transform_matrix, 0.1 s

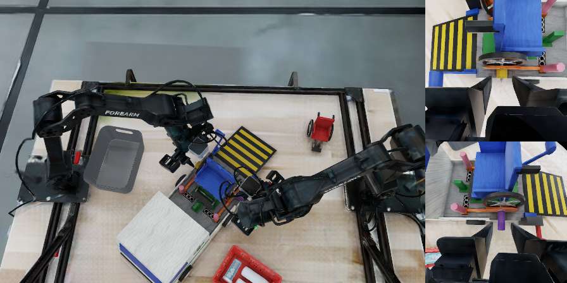R -54 -87 82, 30 40 -86, 79 -61 -1, 34. L 65 66 83, -23 -31 -92, -80 60 0, 35. Camera -309 -5 1013, 42 2 -91, 3 -100 -1
right matrix: 0.532 0.791 0.303 -0.054 0.682 -0.612 0.401 -0.087 0.502 -0.006 -0.865 0.082; gripper: 0.034
left matrix: -0.558 -0.797 -0.233 0.065 -0.734 0.604 -0.309 0.066 0.387 -0.001 -0.922 0.083; gripper: 0.035

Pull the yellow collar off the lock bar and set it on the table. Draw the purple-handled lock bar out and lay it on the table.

right matrix: 0.525 0.796 0.302 -0.048 0.685 -0.605 0.405 -0.081 0.505 -0.006 -0.863 0.067
left matrix: -0.555 -0.798 -0.235 0.061 -0.738 0.602 -0.304 0.060 0.384 0.005 -0.923 0.067; gripper: 0.036
